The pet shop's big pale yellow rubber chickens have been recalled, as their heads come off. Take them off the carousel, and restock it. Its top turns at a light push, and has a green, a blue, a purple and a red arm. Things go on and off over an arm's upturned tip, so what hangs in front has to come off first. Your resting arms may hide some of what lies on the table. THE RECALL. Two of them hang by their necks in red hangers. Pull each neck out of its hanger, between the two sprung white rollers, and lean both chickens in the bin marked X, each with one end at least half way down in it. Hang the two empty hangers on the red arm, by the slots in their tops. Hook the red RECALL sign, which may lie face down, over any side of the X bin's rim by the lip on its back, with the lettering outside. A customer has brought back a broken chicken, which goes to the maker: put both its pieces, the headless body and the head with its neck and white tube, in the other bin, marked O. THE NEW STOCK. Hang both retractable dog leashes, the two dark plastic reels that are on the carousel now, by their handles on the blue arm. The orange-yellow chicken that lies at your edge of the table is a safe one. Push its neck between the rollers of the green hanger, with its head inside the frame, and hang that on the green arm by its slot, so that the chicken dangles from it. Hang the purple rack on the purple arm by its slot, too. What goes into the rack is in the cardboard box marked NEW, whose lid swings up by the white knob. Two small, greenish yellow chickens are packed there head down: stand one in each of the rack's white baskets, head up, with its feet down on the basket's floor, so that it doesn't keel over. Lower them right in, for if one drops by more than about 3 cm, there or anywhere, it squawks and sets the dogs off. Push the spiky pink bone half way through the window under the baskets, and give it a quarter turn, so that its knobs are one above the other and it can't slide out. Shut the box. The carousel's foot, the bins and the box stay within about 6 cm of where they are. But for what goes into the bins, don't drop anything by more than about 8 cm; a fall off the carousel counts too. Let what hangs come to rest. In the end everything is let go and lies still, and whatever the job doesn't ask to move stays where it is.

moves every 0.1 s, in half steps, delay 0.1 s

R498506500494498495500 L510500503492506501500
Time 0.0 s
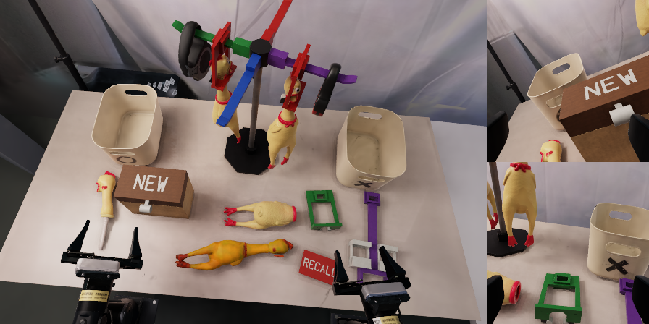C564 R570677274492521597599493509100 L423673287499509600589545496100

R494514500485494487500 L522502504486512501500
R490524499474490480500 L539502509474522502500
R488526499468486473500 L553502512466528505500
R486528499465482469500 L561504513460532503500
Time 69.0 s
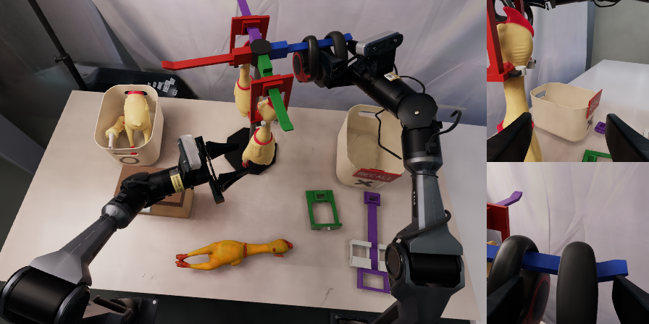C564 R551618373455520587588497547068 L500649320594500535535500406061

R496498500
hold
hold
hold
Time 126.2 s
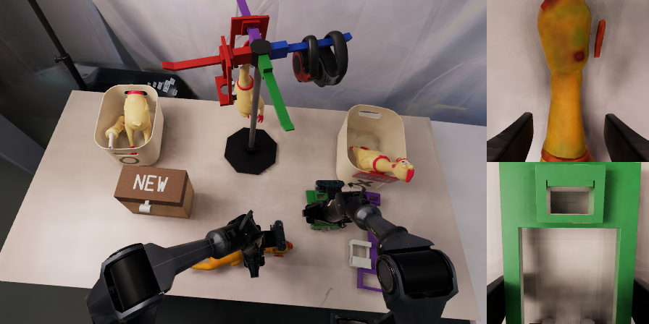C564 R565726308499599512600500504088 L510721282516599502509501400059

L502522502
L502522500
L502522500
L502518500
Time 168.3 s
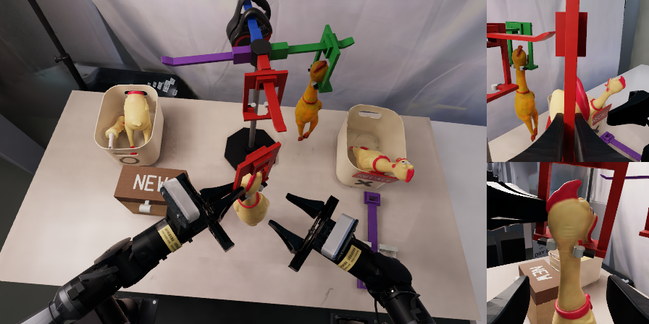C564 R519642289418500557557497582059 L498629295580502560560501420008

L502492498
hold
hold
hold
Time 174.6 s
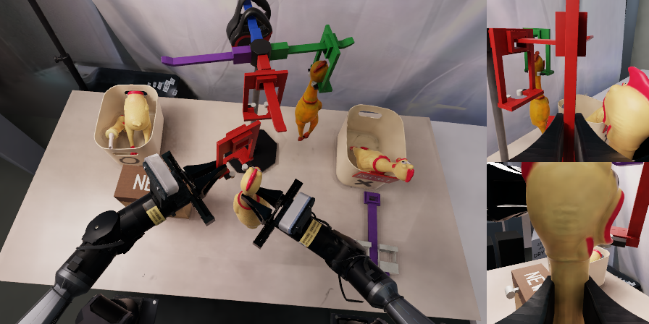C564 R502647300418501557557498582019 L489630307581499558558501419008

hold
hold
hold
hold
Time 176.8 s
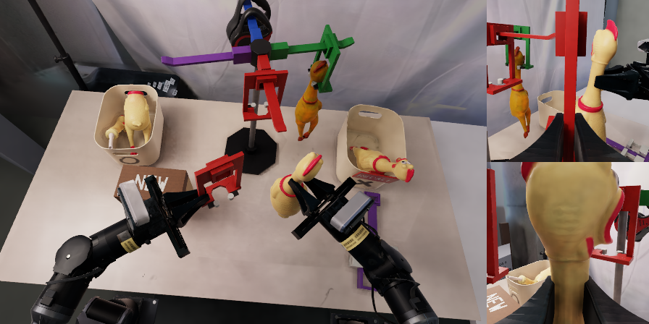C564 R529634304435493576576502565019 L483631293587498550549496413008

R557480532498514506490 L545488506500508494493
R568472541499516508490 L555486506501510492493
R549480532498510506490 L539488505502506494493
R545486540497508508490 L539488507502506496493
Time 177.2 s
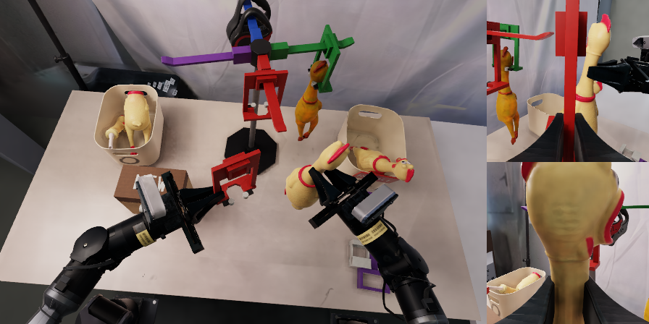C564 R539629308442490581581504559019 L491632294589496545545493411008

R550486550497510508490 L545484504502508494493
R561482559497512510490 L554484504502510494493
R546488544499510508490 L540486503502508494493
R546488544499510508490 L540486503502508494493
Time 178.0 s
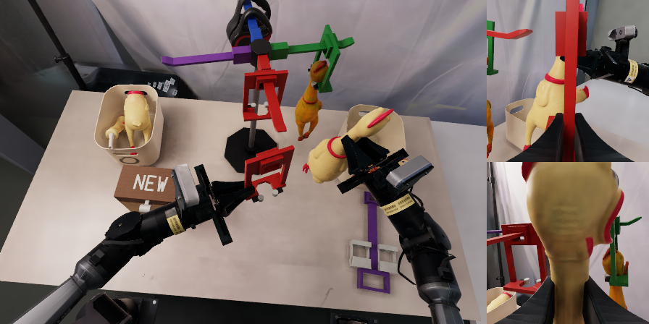C564 R555623323453485587587510549019 L505632297592494538537488408008

R554482552497512512490 L536484503502508494493
R565480561499514512490 L541482507502510494493
R550488546499510510490 L530482502504510494493
R552488548497512510490 L521482506504508494493
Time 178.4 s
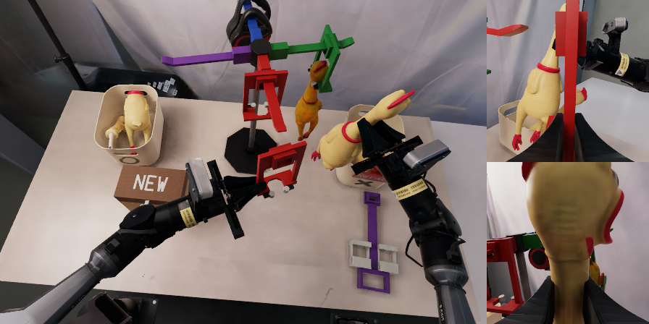C564 R563620330458483589589513544019 L511632299593494536535486407008

R558484551497512512490 L513480511505508494493
R569480561499514514490 L510480519505506494493
R556490548497512512490 L507482513504506494493
R558496549495514512490 L503484512504504496493
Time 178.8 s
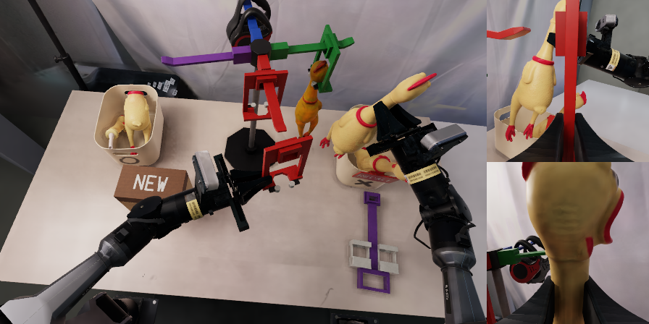C564 R571616337464481591590516540019 L512631303594492534533486407008

R564496553495514512490 L499484512504504498493
R577494562495516514490 L497484518504504498493
R562500547495512512490 L499486510504504498493
R564506545495512514490 L500486502504506498493
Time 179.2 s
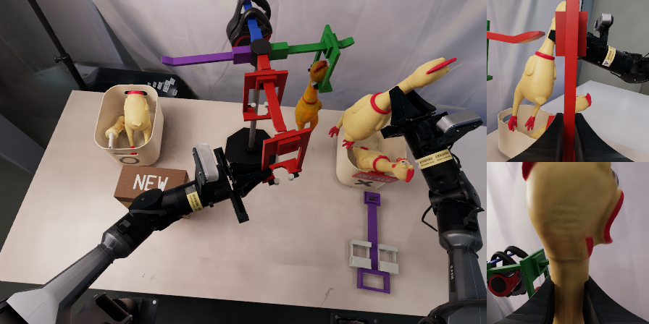C564 R580614345470480593592521534019 L512631306594492534533486407008

R570506548495512514490 L502486494504506498493
R581506556493514515490 L501484492504504496493
R564508543493512513490 L501486492504504496493
R564512543493512513490 L501486492504504498493
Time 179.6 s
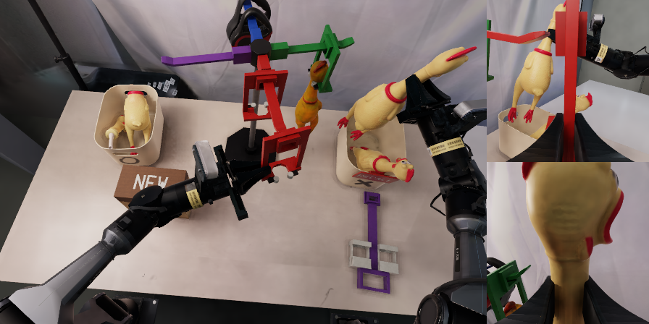C564 R590614351476480595592527529019 L512631306594492534532486406008

R568516547493510513490 L501486492
R581518554493512513490 L502490496
R564518541493510511490 L500496498
R564518541493510511490 L500498498
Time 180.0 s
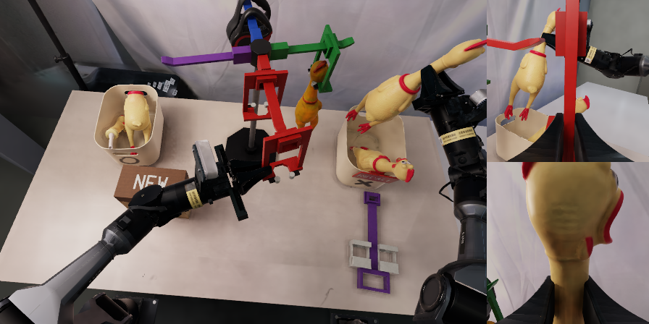C564 R600615358481480596592532525019 L512630306594491532531487406008

R568516545493510513490
R580514552491512513490
R563516539493510511490
R565524539491512511490
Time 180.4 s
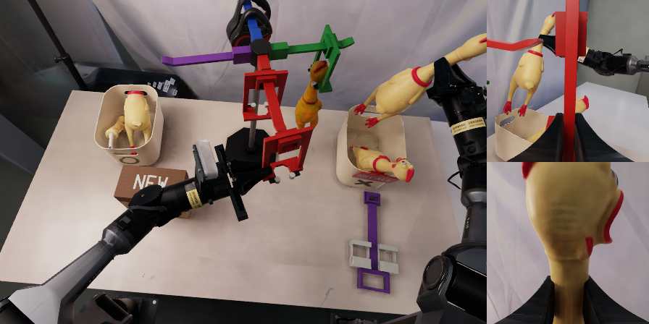C564 R610616364486482597591537520019 L512630306594491532531487406008

R568526543491512513490
R574526548491512515490
R572548544489512515490
R564568541487510517490
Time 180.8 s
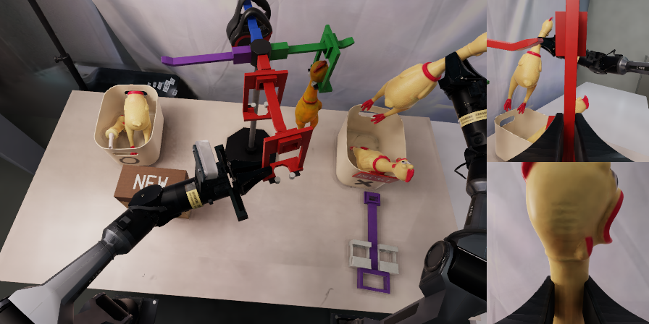C564 R619619371491484598589542516019 L512630306594491532531487406008

R545562530489508513490
R536568527489508513490
R532574523489508513490
R528562518493506511490
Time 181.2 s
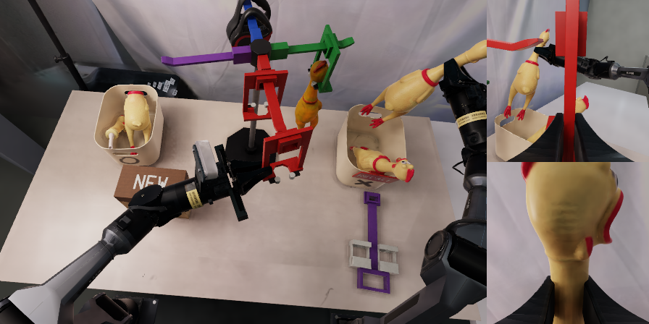C564 R624630375493489599587548511019 L512630306594491532531487406008

R530572518491506511490
R532584520489506513490
R525574516491506513490
R526582518489506513490
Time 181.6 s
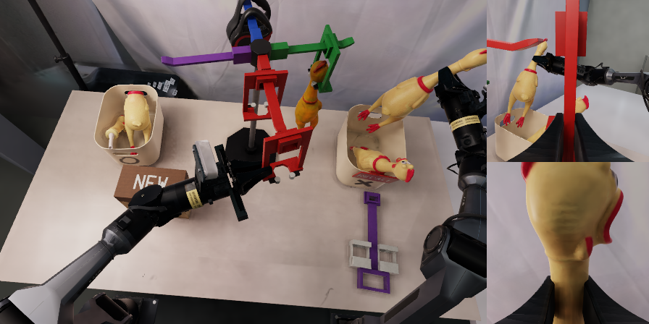C564 R627640377496493600585552507019 L512630306594491532531487406008

R526586520489506513490
R521572516491504511490
R523572516491504511490
R521566514493506511490
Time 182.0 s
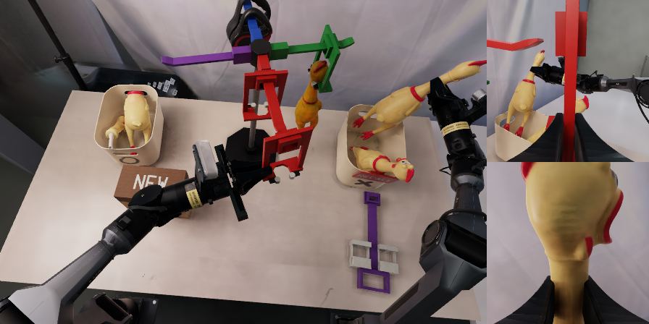C564 R630652380497498600582557503019 L512630306594491532531487406008

R521558512493506511490
R517544511495504508490
R515538509495504506490
R515532509496504506490
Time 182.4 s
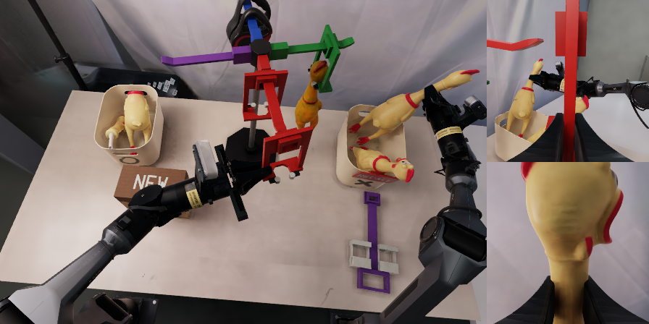C564 R632660381498502600580559500019 L512630306594491532531487406008

R515526507496504506490
R515524507496504506490
R514522505498504506490
R512520505498504506490
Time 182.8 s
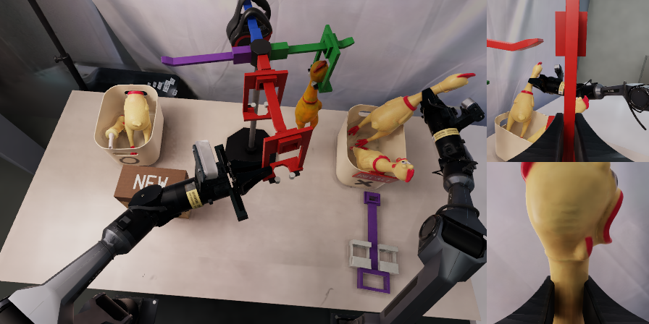C564 R633663382498503600579561500019 L512630306594491532531487406008

R513524507496504506490
R511524507496504504490
R510522505496504504490
R508520503
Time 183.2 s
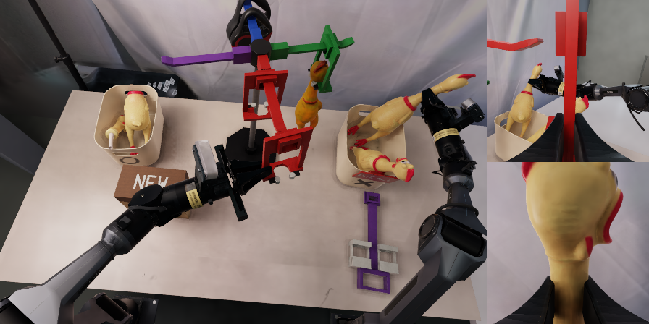C564 R633664383499503600578562499019 L512630306594491532531487406008

R508520503
R508520503
R508518501
R506516502
R506514502
R504512502
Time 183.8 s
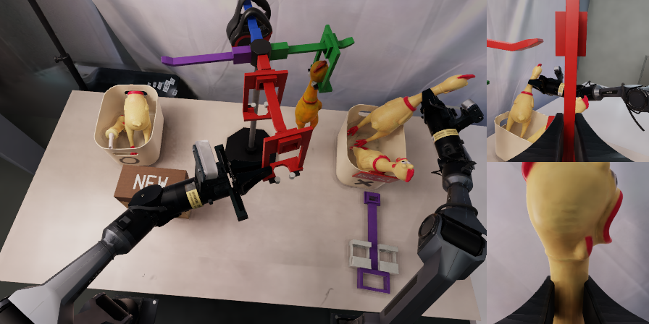C564 R634665383499503600578563499019 L512630306594491532531487406008

R502510500
R502508500
R500506500
R498506500
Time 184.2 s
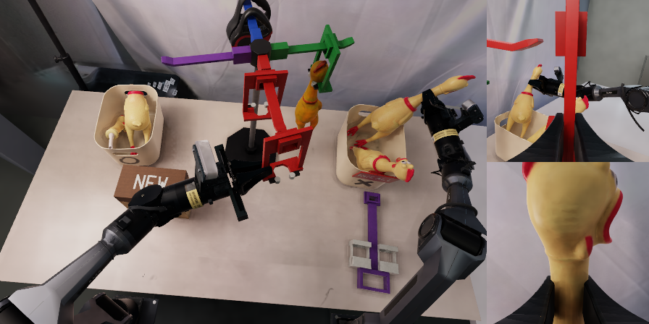C564 R634666383500503600577564498019 L512630306594491532531487406008

R498506500
R498504500
R498504500
R498504500
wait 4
R500502500500500500540 L496502504
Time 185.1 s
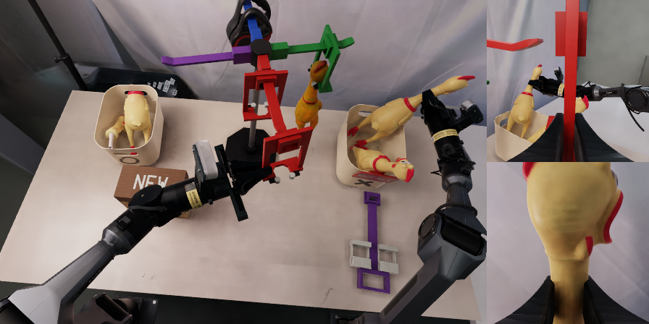C564 R634666383500504600578563497019 L512630306594491532531487406008

R498502500500500500540 L493504509498500504493
R498500500500500500540 L495504506
R496494500502498502540 L497504508
R498488500502498502538 L499504512
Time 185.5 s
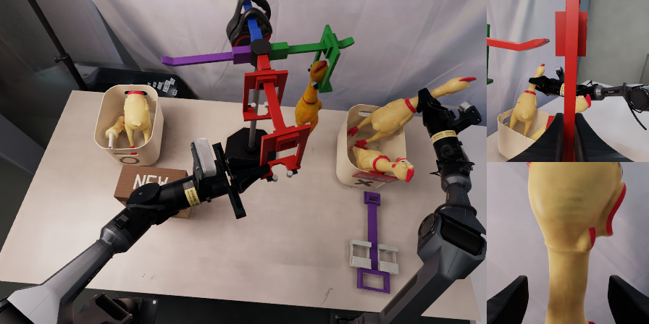C564 R635668383501505600578562496076 L511630307594492532531487406008

R498488500502498502523 L497506516
R496488500504498502508 L499508516
R498490500 L501512516
R498490500 L501512516
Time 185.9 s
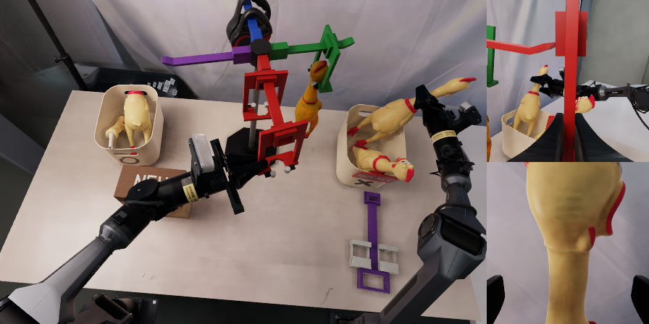C564 R635668383501505600577563496099 L510630309594492533532487406008

R498490500 L501512518
R500492500 L501510516
R500494500 L501512518
L501512518
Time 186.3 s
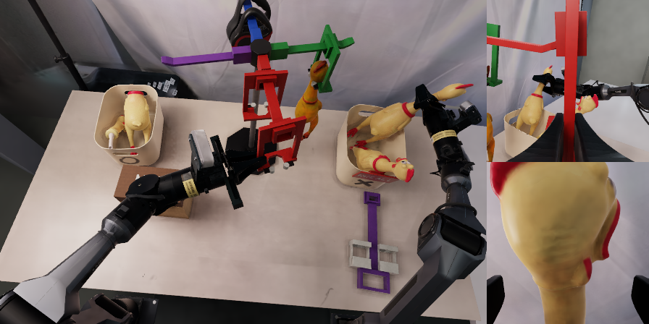C564 R634667383500504600578563497099 L510631312594492533532488406008

L501512518500502500493
L501510516
L501510516504502500493
L501510516
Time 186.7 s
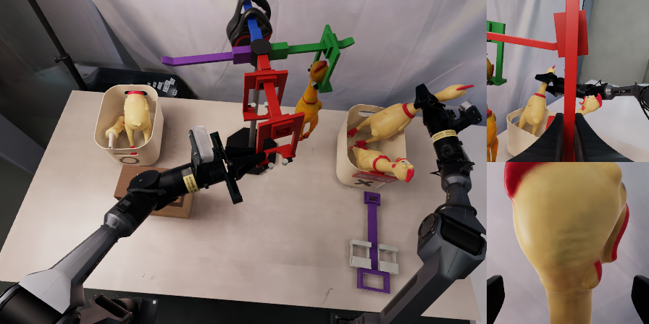C564 R634667383500504600578563497099 L509631315594492533532487406008

L499510518506502502493
L499510518506502502493
L499510516508502501493
L499510516510502501493
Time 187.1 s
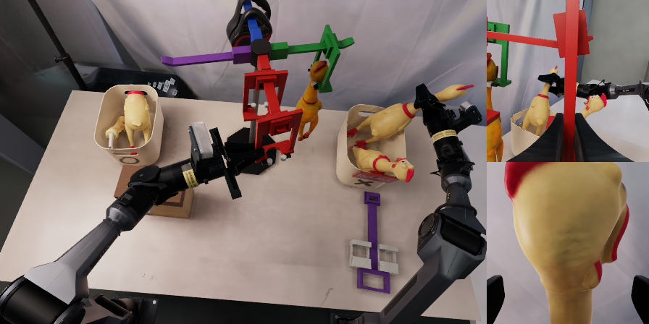C564 R634667383500504600578563497099 L509632318594492533532490406008

L501508518510502501493
L501508518510502503493
L501508514508502501493
L499508514506502502493
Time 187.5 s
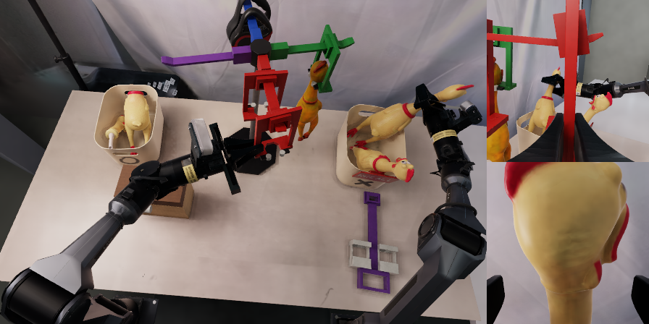C564 R634667383500504600578563497099 L509633320594491532532495405008

L499506516506502502493
L499506518
L499506518506502502493
L499506518
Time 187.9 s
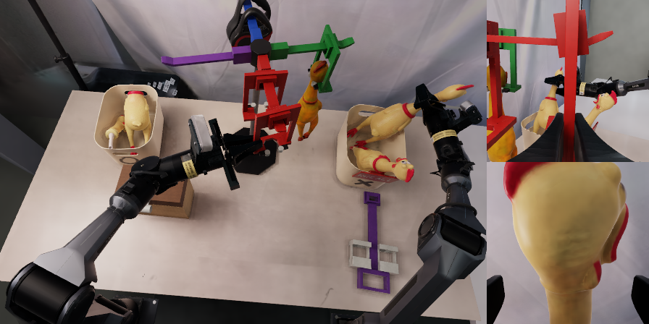C564 R634667383500504600578563497099 L508633323594491532532498405008

L501506516
L501510514
L501514514
L501514512
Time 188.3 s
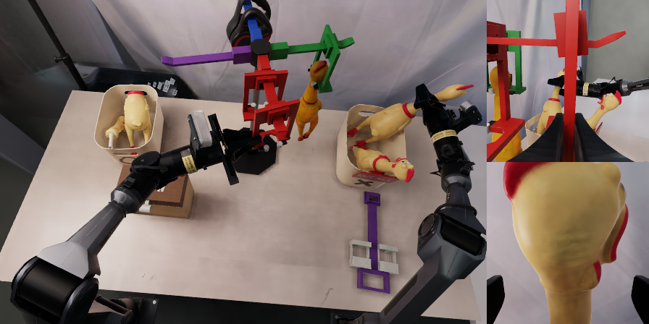C564 R634667383500504600578563497099 L508633326594491532532499405008

L501514508
L500510504
L502508502
L502508500
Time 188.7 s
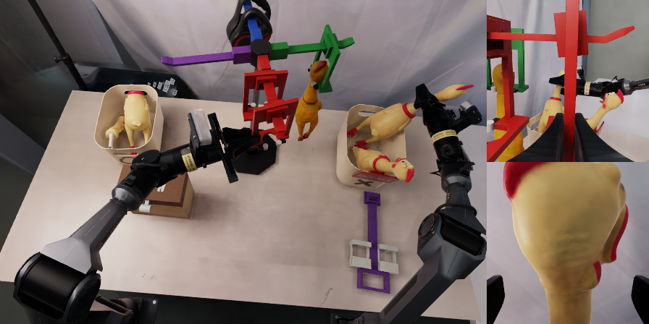C564 R634667383500504600578563497099 L508634327594491532532499405008

L502508500
L504508500
L502506500
L502504500
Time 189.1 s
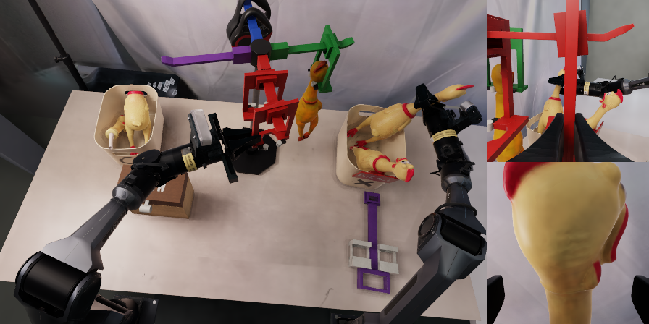C564 R634667383500504600578563497099 L508634327595491531531500405008

hold
hold
R500502472 L500502500502500500529
R501500444 L500502500500500500529
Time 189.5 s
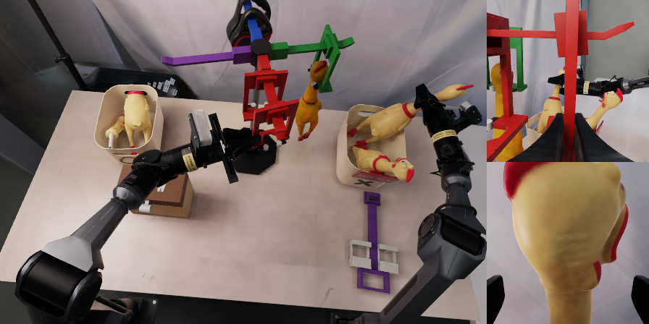C564 R634667382500504600578563498099 L508634327595491531531500405014

R498488422500502496500 L488504497500500500521
R495476414504502494500 L476506496
R491470418505502492500 L467508493
R482456431509502487500 L457510485498496502500
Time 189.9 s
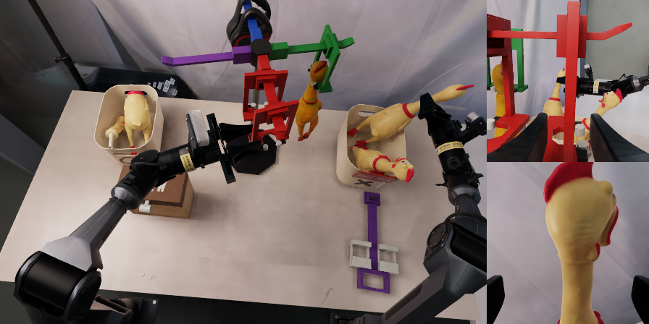C564 R633662370501502600580561498099 L505635327595490531531500405035

R479446441509504485500 L448512480
R476438446511504483500 L444512478498494502500
R483456461507504487500 L459510483
R481456463507504487500 L469512486498490504500
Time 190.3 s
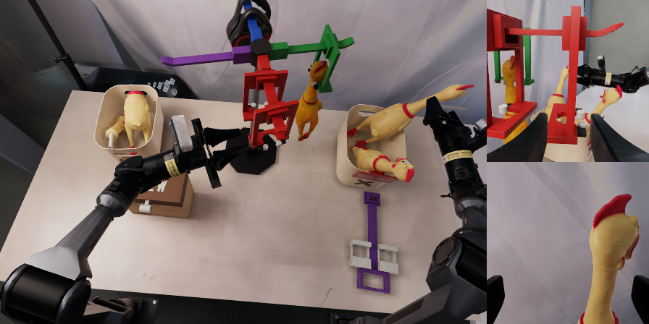C564 R629651361502495600585553501099 L497636324594490533533499406035

R479454462507504485500 L475516488498484504500
R474446454509504483500 L471522488496478506500
R479458466507502487500 L476518496496480504500
R471462464507502487500 L476518500496480504500
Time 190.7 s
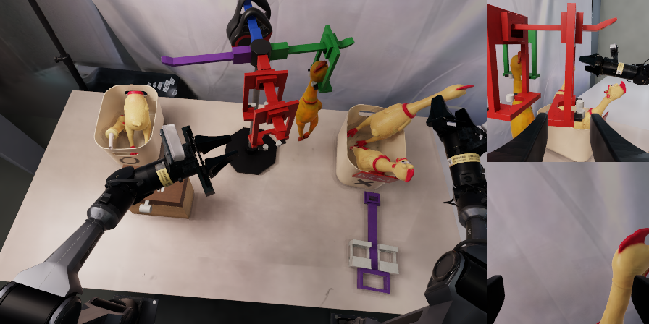C564 R626642355503490599589545502099 L493638321591492540540499408035

R465462461507502487500 L476518498496478506500
R456456453507502483500 L474522498495474506500
R465468467505500488500 L480518498496480506500
R455472468505500488500 L480520498496480506500
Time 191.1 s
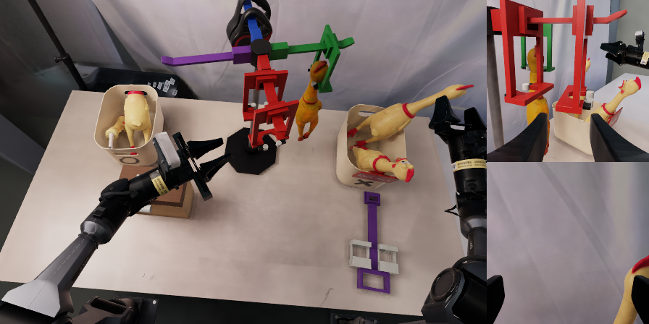C564 R622633349504485599593537502099 L489639321586495550550500413035

R445478464505498488500 L477524494495480506500
R434476457505498486500 L473526492495476508500
R449482468503498488500 L480522496495482506500
R445488468501498490500 L478522496495482506500
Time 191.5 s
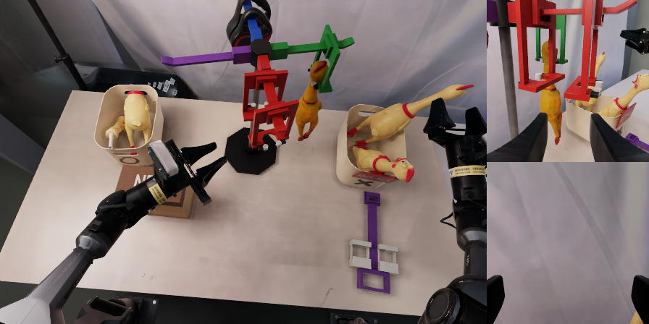C564 R613626342502480598596528504099 L486642319581498559559501419035

R437496465499498490500 L475524494495480508500
R425498460499498488500 L469528490493476509500
R446502472499498490500 L475524494495482508500
R446508474497500490500 L475526494493482509500
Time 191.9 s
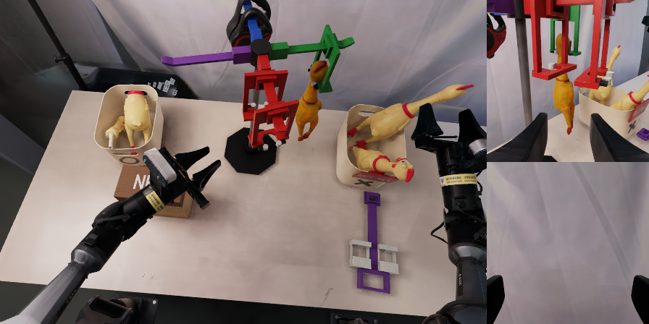C564 R603623337498478597598521507099 L482644318575501566566501425035

R439514471495500490500 L473528490493480509500
R427516466495498490500 L469532486491478511500
R444514474495498492500 L473526492493482509500
R444516474495498492500 L471528492493484509500
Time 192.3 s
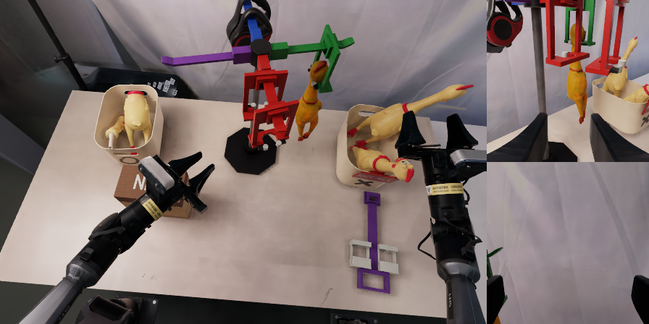C564 R591622331495477597599514508099 L478647317567507574574502432035

R437518471493498493500 L469530490491482511500
R425518466493498491500 L465534487489480511500
R444518476493500493500 L473528490491484509500
R444520476493500493500 L471530488489484509500
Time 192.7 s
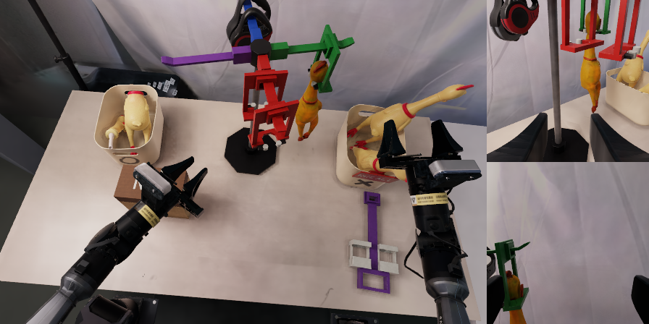C564 R581621326492477597599509510099 L474650315561511579579503439035

R438520475493498493500 L467532487487484511500
R425522470493498491500 L463536485485482513500
R444520478493500493500 L471530488489486511500
R444522482492500495500 L469534486487486511500
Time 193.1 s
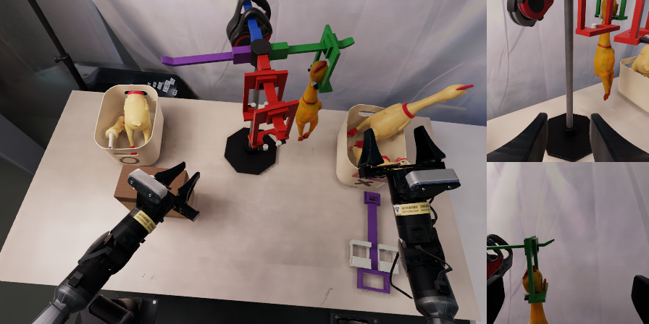C564 R570620321489477597599504512099 L469653313553518583584504445035

R436524481492500495500 L464538483483486511500
R432524479491498493500 L464540481481486512500
R426526482489498493500 L460544479479484512500
R422526484489498493500 L458544479477482512500
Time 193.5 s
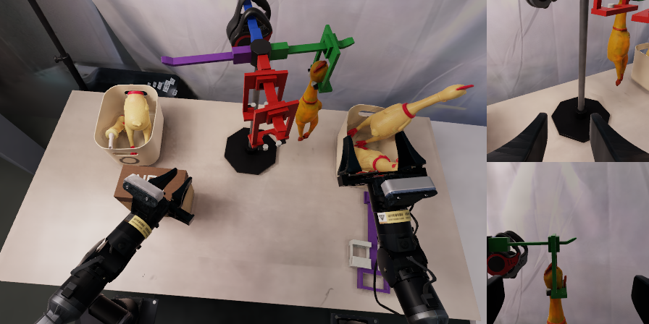C564 R560620318488478597599501513099 L464657311546527585587505451035

R427526488489498493500 L460540481479484512500
R427526490488500495500 L461538483479484512500
R421520490490500495500 L463536483481484510500
R415516491492500495500 L461534483481484510500
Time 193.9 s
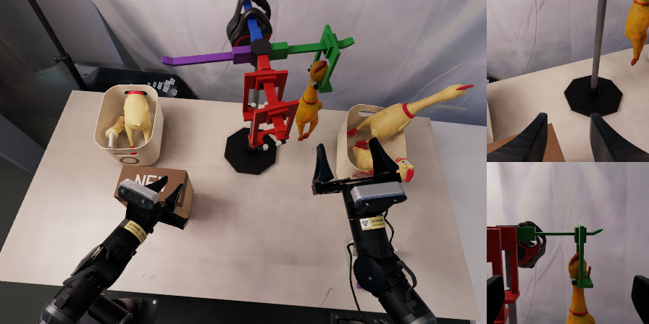C564 R546623315485483597599500515099 L458662309537538585591506458035

R415518497492502497500 L463530483481484510500
R413518497492500497500 L464530483479484510500
R409518497492500497500 L466528483479486508500
R434514499494500496500 L475520486484490505500
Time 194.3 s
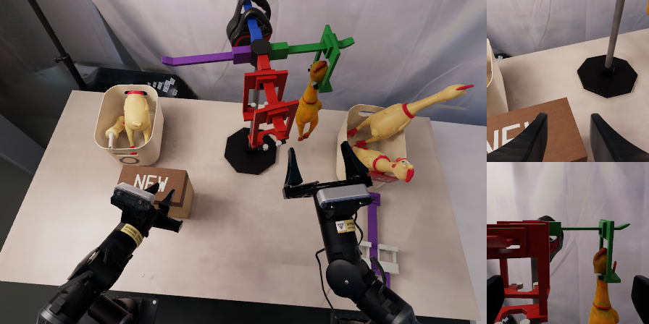C564 R532624313485486598599500515099 L452667306528548583594506465035

R432514500494500495500 L477518486484490505500
R424514498492500497500 L475518486482490505500
R409516497492498497500 L469520484481488508500
R430516498494498496500 L475516488484490505500
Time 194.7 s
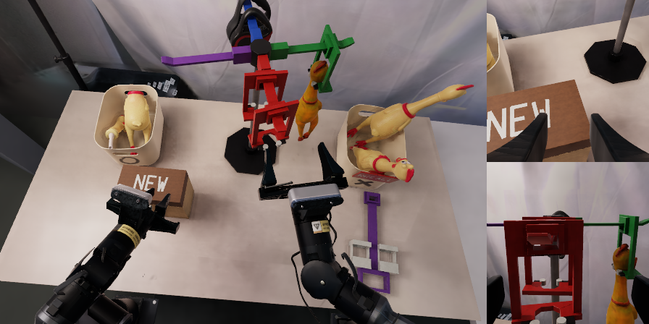C564 R519625313484490598599500516099 L449670304522557579595505470035

R430512500492498495500 L475518488484490505500
R422504502492498495500 L473518486482488505500
R412500505490498495500 L469520484478488506500
R411490513488498495500 L466524483474486506500
